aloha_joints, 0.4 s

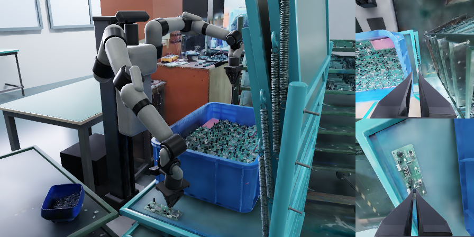R joints -59 27 -83 -33 -62 -62 -14, 412 -298 42, -17 5 -98, 24 97 1, 5. L joints -79 89 -74 -98 -107 -74 19, 278 460 313, 1 4 -100, 6 100 4, 14. Camera 916 -975 666, -54 77 -34, 82 57 0
[-1.375, 1.548, -1.293, -1.703, -1.866, -1.291, 0.325, 0.15, -1.029, 0.469, -1.447, -0.580, -1.086, -1.080, -0.252, 0.06]

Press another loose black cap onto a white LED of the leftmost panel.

[-1.375, 1.548, -1.293, -1.703, -1.866, -1.291, 0.325, 0.15, -1.015, 0.457, -1.433, -0.561, -1.115, -1.075, -0.236, 0.00]
